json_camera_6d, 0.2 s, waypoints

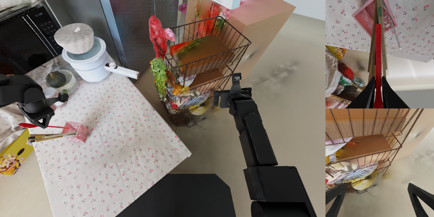R 288 -73 648, 7 -43 90, 99 -8 -12, 99. L -451 61 548, -22 74 64, 80 51 -31, 11. Base. Camera 733, 0 -50 -86
{"right": {"position": [0.288, -0.073, 0.648], "rotation": [-0.125, -0.897, -0.424, 0.990, -0.082, -0.117], "gripper": 0.099}, "left": {"position": [-0.451, 0.061, 0.548], "rotation": [0.559, -0.442, 0.701, 0.799, 0.513, -0.313], "gripper": 0.011}, "base": [0.000, 0.000, 0.000]}

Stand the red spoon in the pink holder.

{"right": {"position": [0.288, -0.073, 0.648], "rotation": [-0.125, -0.897, -0.425, 0.990, -0.082, -0.117], "gripper": 0.099}, "left": {"position": [-0.446, 0.060, 0.562], "rotation": [0.548, -0.400, 0.735, 0.798, 0.515, -0.314], "gripper": 0.000}, "base": [0.000, 0.000, 0.003]}
